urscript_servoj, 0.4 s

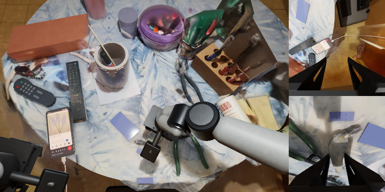R joints -50 18 -80 -72 -38 -6 -60, 421 -18 28, 0 -1 -100, 48 88 0, 40. L joints -62 87 -82 -125 -12 15 -58, 308 287 193, -1 0 -100, -96 26 1, 60. Camera 308 68 638, 34 -6 -94, -3 -100 5
servoj([-0.8686, 0.3066, -1.3894, -1.2654, -0.6564, -0.1031, -1.0498]) # right
rq_move(142) # right
servoj([-1.0869, 1.5143, -1.4237, -2.1809, -0.2017, 0.2678, -1.0058]) # left
rq_move(86) # left

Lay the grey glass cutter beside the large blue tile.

servoj([-0.8506, 0.2925, -1.3850, -1.2387, -0.6713, -0.1121, -1.0351]) # right
rq_move(155) # right
rq_move(85) # left
